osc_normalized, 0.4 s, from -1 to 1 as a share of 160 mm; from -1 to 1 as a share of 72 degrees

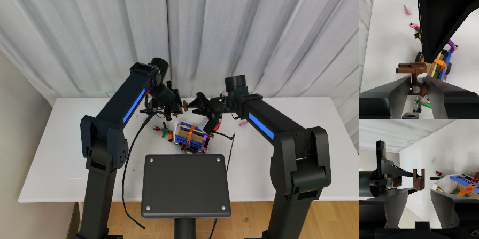R 453 -26 224, 23 81 -54, 1 -55 -83, 39. L 463 12 200, 1 -55 -83, -100 -2 0, 22. Camera 21 13 852, 52 1 -85, 2 -100 0

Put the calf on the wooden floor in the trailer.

[0.018, 0.060, -0.044, 0.000, 0.000, 0.000, 0.05, 0.000, 0.000, 0.000, 0.000, 0.000, 0.000, 1.00]
